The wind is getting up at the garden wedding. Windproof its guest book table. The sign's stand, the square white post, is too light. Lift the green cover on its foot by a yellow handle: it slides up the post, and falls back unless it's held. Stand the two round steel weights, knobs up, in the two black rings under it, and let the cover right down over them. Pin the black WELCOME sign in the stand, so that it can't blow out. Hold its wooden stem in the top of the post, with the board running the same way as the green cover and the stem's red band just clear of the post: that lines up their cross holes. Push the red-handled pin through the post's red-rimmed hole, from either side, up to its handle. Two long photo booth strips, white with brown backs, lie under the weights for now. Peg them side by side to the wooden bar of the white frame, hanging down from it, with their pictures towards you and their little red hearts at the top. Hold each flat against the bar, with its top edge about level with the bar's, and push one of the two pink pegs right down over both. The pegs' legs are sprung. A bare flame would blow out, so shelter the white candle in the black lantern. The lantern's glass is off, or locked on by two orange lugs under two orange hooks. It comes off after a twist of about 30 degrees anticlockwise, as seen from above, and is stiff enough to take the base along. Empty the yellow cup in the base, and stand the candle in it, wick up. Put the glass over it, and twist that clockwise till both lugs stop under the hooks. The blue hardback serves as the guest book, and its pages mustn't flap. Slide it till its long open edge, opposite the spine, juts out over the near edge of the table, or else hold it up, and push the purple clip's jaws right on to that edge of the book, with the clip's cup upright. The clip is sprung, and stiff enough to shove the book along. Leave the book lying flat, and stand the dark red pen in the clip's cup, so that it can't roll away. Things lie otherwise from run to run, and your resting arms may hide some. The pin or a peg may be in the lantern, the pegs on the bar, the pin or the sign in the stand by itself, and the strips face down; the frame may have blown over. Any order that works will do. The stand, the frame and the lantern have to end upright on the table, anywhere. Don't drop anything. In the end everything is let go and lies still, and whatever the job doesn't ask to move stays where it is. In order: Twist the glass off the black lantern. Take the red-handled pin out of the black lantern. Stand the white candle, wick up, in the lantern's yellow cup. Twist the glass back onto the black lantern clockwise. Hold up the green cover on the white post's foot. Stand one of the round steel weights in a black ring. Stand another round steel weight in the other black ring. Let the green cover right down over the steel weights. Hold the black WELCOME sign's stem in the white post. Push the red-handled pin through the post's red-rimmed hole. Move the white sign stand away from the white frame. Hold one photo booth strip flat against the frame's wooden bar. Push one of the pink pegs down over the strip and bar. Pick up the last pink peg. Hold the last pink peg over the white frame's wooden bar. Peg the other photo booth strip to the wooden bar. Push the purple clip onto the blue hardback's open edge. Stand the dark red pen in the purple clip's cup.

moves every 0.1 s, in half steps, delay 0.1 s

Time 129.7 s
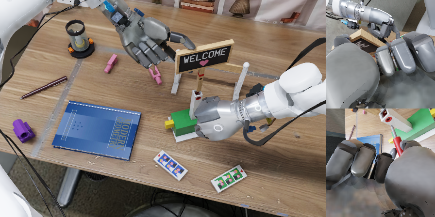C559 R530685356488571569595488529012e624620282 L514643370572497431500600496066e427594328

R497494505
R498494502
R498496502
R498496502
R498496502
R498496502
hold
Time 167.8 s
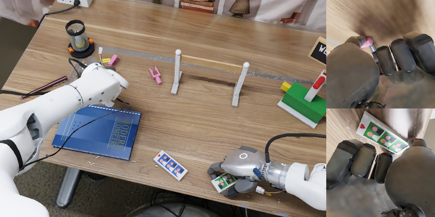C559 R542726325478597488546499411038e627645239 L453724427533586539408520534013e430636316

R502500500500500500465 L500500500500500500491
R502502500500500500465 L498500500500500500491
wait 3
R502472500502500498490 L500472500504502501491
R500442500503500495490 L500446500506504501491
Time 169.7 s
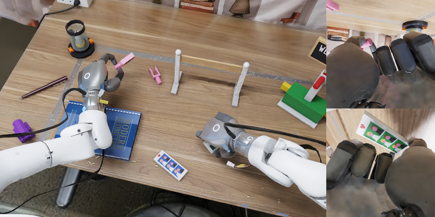C559 R536716353515595526556513418038e618652253 L466703414542564564436472571012e411641294

R480492551523488481490 L519478482521526514491
R480492551523486481490 L521478483520526516491e492506479
R480490553525484481490 L520474488520526516491e494508479
R483492555524484479490 L518474488519524514491
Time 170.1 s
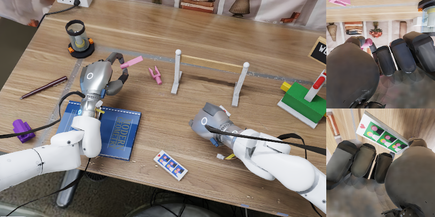C559 R534715364526586543565518426038e613654259 L471698410548559565455454576012e409641292

R482492553524484479490 L518474490520524518491
R482492553525484481490 L519470494520524518491
R482494551524482479490 L522466498520526518491
R484494550524482479490 L522464498519526521491e498496498
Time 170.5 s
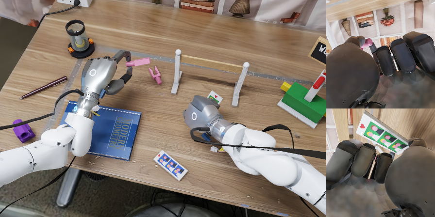C559 R531713375533572561576519438038e609654266 L476692407553556563476438575012e408640292

R484494550524482479490 L520464500519524523491e498498498
R484494550524482479490 L516464501521522520491
R483494548522480479490 L520466500519522523491
R483494548522480479490 L523460501519522523491
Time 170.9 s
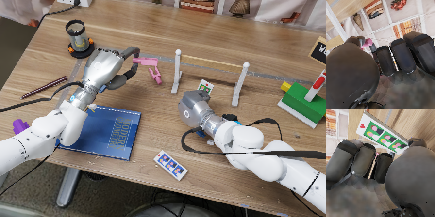C559 R528712385533554577586516452038e606653271 L482686406555557561501426567012e407638293

R488494550524480479490 L525462503517522525491
R487494548524480479490 L527464503517522525491
R491496547522480479490 L529462502517520525491e500486510
R494496548522480479490 L529464504518520527491e500488510
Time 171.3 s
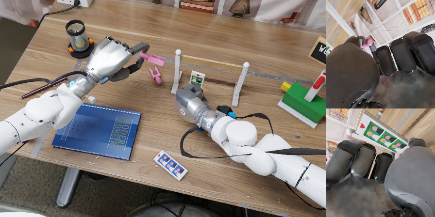C559 R525711395528535590594509467037e602651277 L488680405554559559526421556012e407633296

R505498552514488487490 L531462504519518525491
R513500554503498495490 L534464505517518525491
R512494536 L538464504518518527491
R503492516 L538464504518516529491
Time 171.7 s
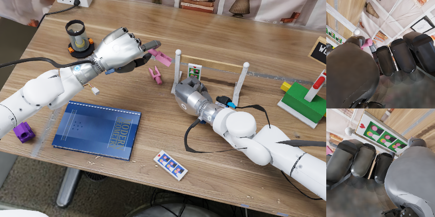C559 R526712404524526594597503474037e598649282 L494675405550563560549423541012e407630299

R497494505 L539468502518516529491
R496494503 L541470502518516529491
R496494503 L544474505519514531491
R496496503 L546474505519512531491
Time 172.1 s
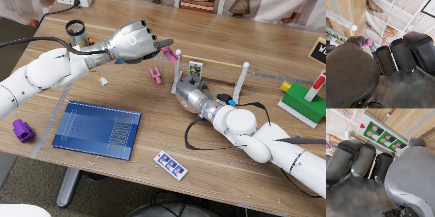C559 R527712405524525594597503474037e598649283 L501671406542566563569432525012e407625303

R498496502 L548476504518512529491
L549480502521514530491
L550484504521512530491
L550484504519508531491
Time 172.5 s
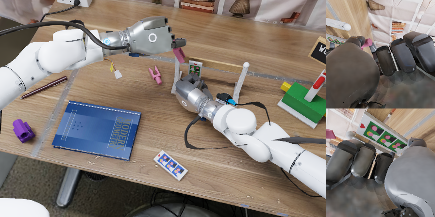C559 R526711405524525594597503474037e598649283 L509669407531565569585448511012e409622308

L549486502519508531491
L551486502521508530491
L551488502521506530491
L553488501521506530491
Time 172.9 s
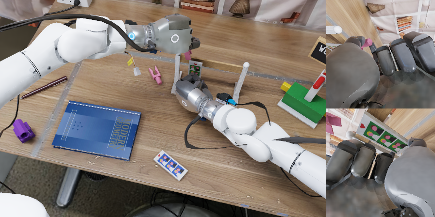C559 R526711405524526594597503474037e598649283 L517668409518561577595469502012e413620313

L551492500520504529491
L545494499517504525491
L536498495512504518491
L522504498506502511491
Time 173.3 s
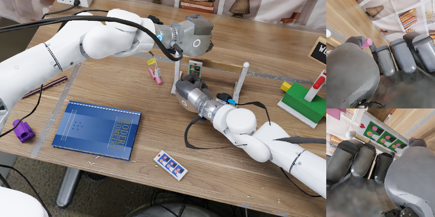C559 R526711405524525594597503474037e598649283 L524668410508553585599488498012e418619318

L510512498503502505491
L505516497
L504516497501500504491
L504520497
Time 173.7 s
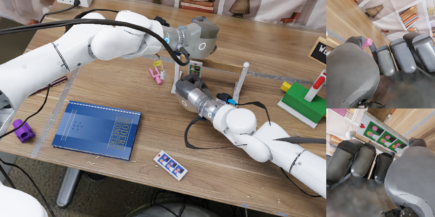C559 R526711405524525594597503474037e598649283 L526669410507551586600493497012e420619319

L504520497503502504491e506516499
L504516497
L505510495
L502502498
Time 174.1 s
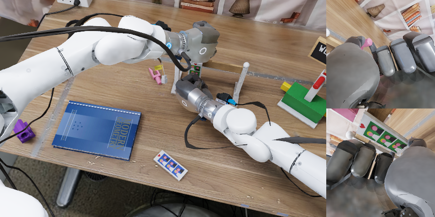C559 R526711405524525594597503474037e598649283 L527672410506549587600495496012e421621319

hold
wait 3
R501502504 L500504500
R502502510502500500490 L498506502500500498491
R503502516 L498506502
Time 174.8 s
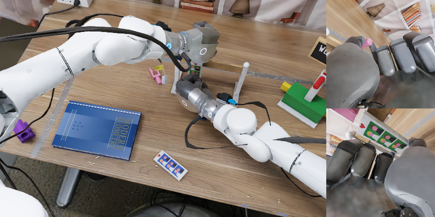C559 R527711406524525594597504474037e597649283 L527672410507549587600494496012e421621319

R503504516502502502490 L498506502499498496491
R502502512 L498504502
R501504504 L498504502
R498504500
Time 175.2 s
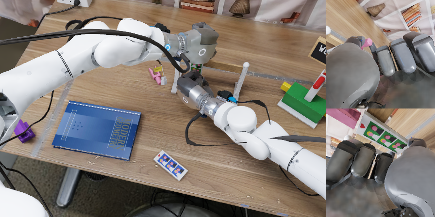C559 R528711408525524594596505473037e596649284 L526674410507550587600493496012e421622318

hold
hold
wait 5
L500502502500506498491
L500504502499510496491
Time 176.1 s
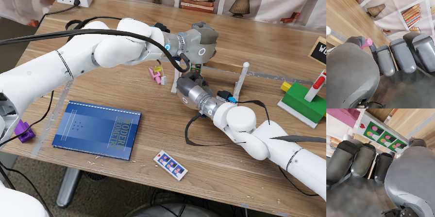C559 R527712408525524594596505473037e595649284 L527674411508550586600492496012e421622318

L495512505
L495514505
L498518500
L500520498
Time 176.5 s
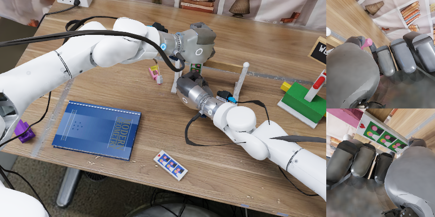C559 R527712408525524594596505473037e595649284 L526675411511549586599490492012e421622318

L500520498
L498520498
L500520498
L498520498
